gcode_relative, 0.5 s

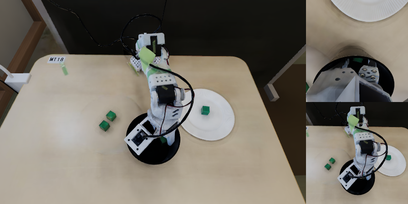R 282 38 43, 9 1 -100, 75 65 8, 37. Camera 441 -11 456, -54 6 -84, 5 100 4

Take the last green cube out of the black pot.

G91 G1 X1.3 Y0.2 Z-4.5 A-0.2 B1.6 C0.2 S0.0
